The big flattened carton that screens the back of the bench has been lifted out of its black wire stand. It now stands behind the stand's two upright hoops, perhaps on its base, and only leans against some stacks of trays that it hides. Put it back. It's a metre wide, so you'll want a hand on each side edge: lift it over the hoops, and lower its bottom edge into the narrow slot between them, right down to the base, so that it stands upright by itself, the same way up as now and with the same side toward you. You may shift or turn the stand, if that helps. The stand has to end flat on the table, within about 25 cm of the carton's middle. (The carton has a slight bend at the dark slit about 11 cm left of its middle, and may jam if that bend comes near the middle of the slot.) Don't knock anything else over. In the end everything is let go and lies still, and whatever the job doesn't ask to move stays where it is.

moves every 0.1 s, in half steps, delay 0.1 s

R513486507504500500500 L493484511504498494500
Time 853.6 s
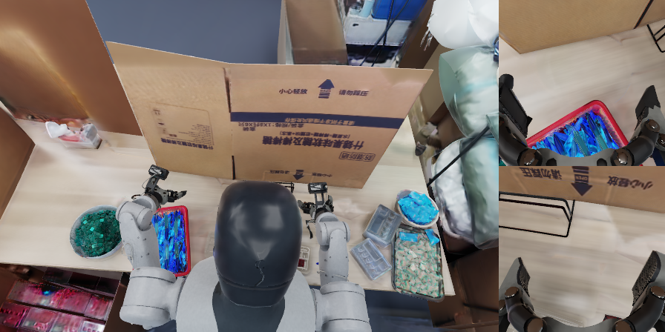C560 R571794382495561579600501506122e572785259 L426785395530558576593500463121e428781279

R525472514508498501500 L486468521507496487500
R550450524514498501500 L471446536514492479500
R564436531516498501500 L463430545518490471500e479494536
R573430535518498501500 L458422549520490468500e475492540
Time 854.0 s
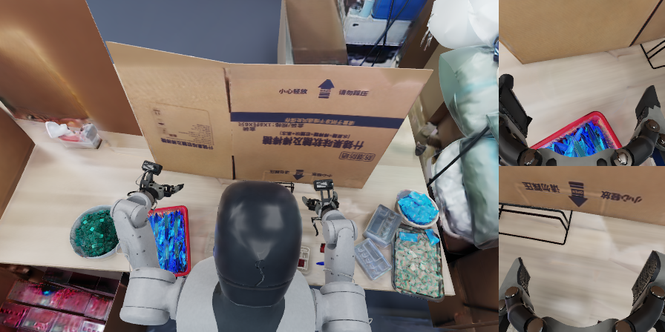C560 R576787385492556582600502509121e574784262 L423777400534549580594491466121e428780284

R573428537520498501500 L458422549520490470500
R573430535518498501500 L458422551520490470500
R571430535518498501500 L460422551520490470500
R573428535520498501500 L460420551520490468500
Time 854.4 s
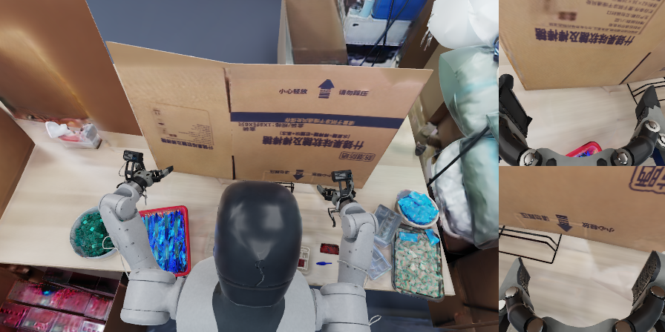C560 R589773392488545589599502512121e581783269 L416761410537529588592475470121e425778292

R571430535518498503500 L460420549520490468500
R571430535518498503500 L460422549520490468500
R571428535520498501500 L460422549520490468500
R573428533518498501500 L461420549520492468500
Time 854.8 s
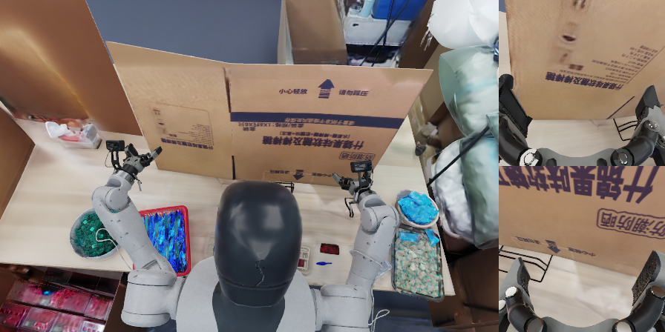C560 R602760399485532593599502515121e588780277 L408745420535508593586458471121e426775303

R571428533518498503500 L461420549520492468500
R571426535518498503500 L460420549518490469500
R571428535518498503500 L461420549520490468500
R571426533518498503500 L463420549520492468500
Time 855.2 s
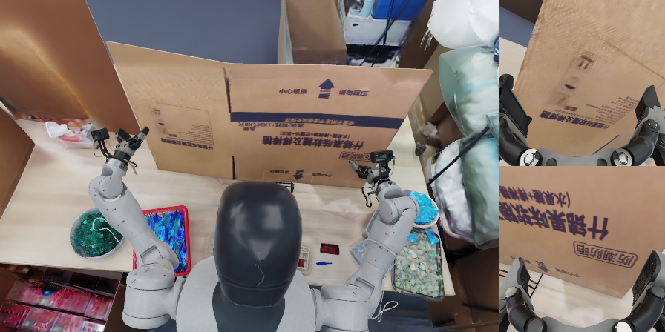C560 R615746406482520596598502518121e595774286 L400729430528488595577444470121e427770314

R571428533518498503500 L463424549520492468500
R571426533520496503500 L461420549520490468500
R569428533518496503500 L463420549520492466500
R554442526514498503500 L473436538516494475500
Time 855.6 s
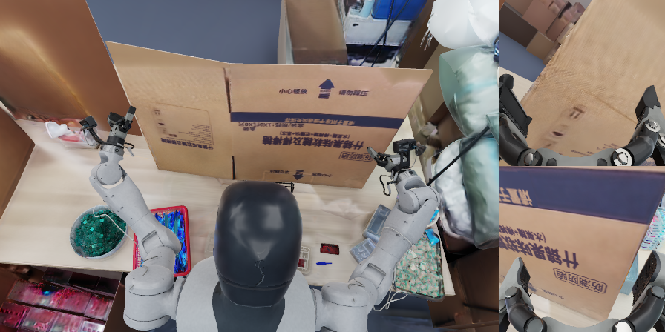C560 R629732413478506597598501522121e602766294 L392714440517469594565432466121e428763324

R540454519510500501500 L478452528511496481500
R519478511 L489478515505498490500
R506490504e512490497 L496492504
Re510496493
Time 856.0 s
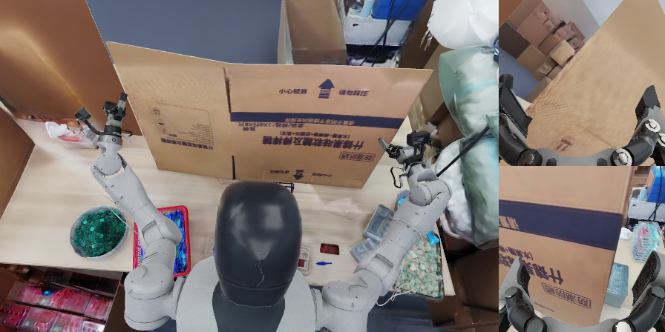C560 R636724416478500598598500522121e606760299 L388706445510462592558427463121e429757330

hold
R500504500
hold
hold
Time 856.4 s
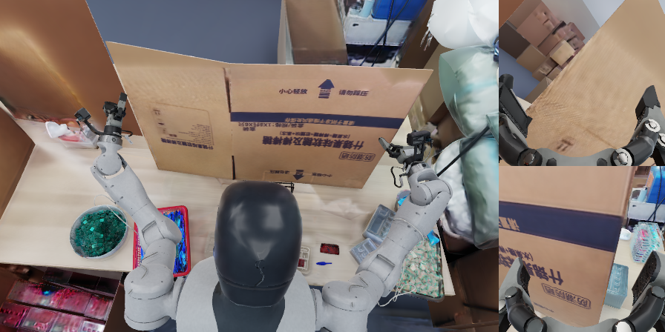C560 R636724416478500598598500522121e607759299 L388706445510461592558427463121e429757330

hold
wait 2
R495500518 L503500518
R489500539 L507500536
R483496547 L509498545
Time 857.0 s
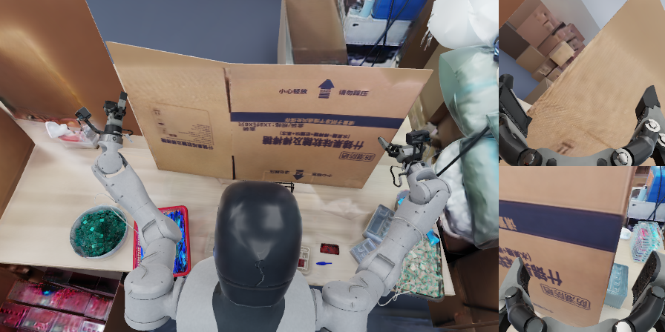C560 R635725418478501598598500522121e606759300 L389706447510461592558427463121e429756331

R481494547 L507498546
R483494545e504478524 L509498543
R483494539e505478518 L509500539
R492496523 L506498524
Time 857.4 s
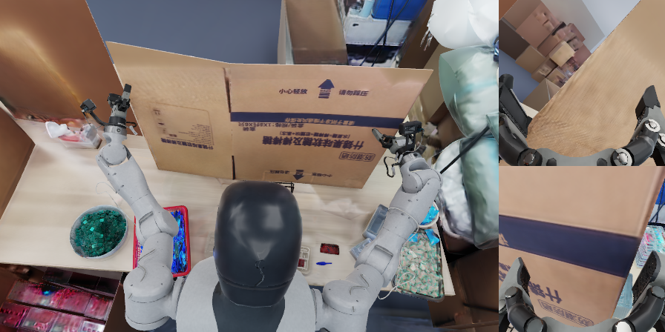C560 R632725428478500598598501522121e606755305 L390706456510461592557427463121e427751335

R491496513 L509498513
R487496509 L513498509
R480496505 L519500507
R480494499 L518502505
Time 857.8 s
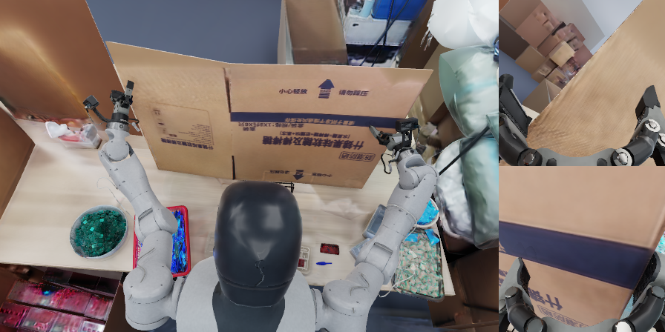C560 R630725430478501598598500522121e605754306 L392705459510461592558427463121e427749336

R486500499 L514502501
R482500501 L520502503
R478500504e502502496 L525502506
R476500504e504502496 L527502506
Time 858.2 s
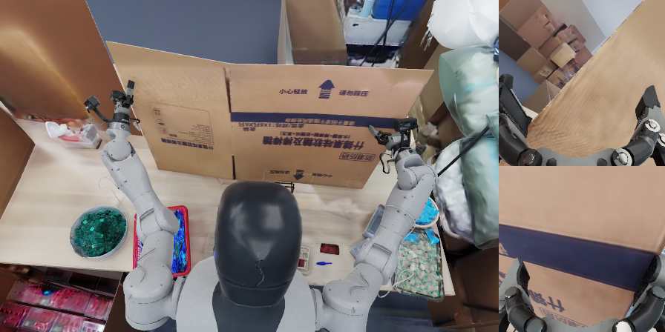C560 R630724430480500598598501520122e605755306 L392705459508461592558427464121e428749336

R470500504502494498500 L531502508
R466500504502492500500 L537502509
R466500504500492500500 L537502509
R466500504500494500500 L537502507498506504500
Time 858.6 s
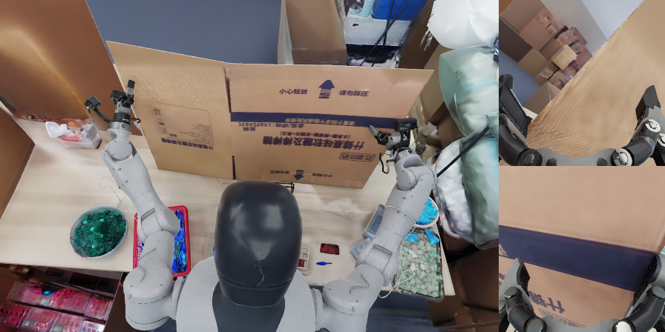C560 R630724430481500598598501519122e606755305 L392705459506461592558427464121e429749336

R466500504502492498500 L537502507498506504500
R466500504502492498500 L537504507500506502500
R466500504502492500500 L534504505500506502500
R466500504500492500500 L536504505498508504500
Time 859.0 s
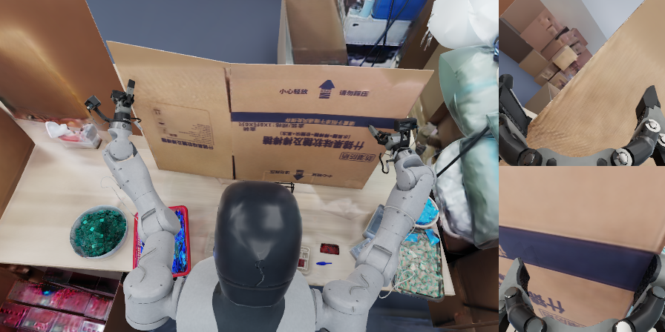C560 R630724430482500598598501518122e606756305 L392705460506461592558427465121e429749336

R466500504500492498500 L537504507498508504500
R466500504502492498500 L537504507498508502500
R466500504502492500500 L535504507498508502500
R464488505502492500500 L536496505498508504500
